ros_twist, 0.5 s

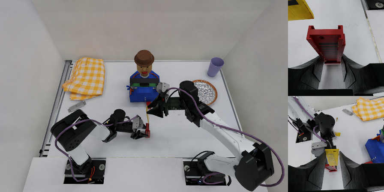R 219 -24 248, 7 98 -19, 99 -10 -13, 30. L 180 -11 47, -1 -96 -27, -100 2 -1, 40. Camera -139 -17 935, 53 2 -85, 1 -100 -2

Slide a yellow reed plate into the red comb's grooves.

right_twist: {linear: {x: -0.023, y: -0.012, z: -0.005}, angular: {x: -0.01, y: -0.17, z: 0.01}}
right_gripper: {position: 0.000}
left_twist: {linear: {x: 0.000, y: 0.000, z: 0.000}, angular: {x: 0.00, y: 0.00, z: 0.00}}
left_gripper: {position: 0.000}
